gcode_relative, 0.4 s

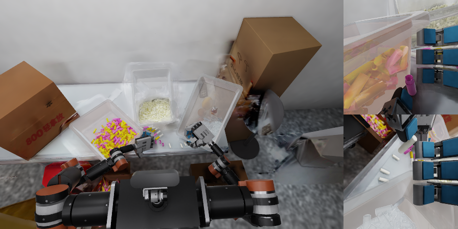R 439 -185 180, 3 45 -89, -99 -10 -8, 3, tips -98 -73 131, -84 -89 119, -55 -96 104, -29 -110 99. L 512 165 31, 71 53 -45, 61 -79 4, 19, tips -101 70 132, -91 101 127, -63 114 123, -36 127 115. Camera -103 -37 1370, 53 -4 -84, -5 -100 1

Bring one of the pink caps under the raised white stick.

T1 G91 G1 X0.0 Y0.0 Z0.0 A0.0 B0.0 C0.0 S1.9
T2 G91 G1 X0.9 Y0.2 Z-0.4 A0.0 B0.0 C0.0 S22.2
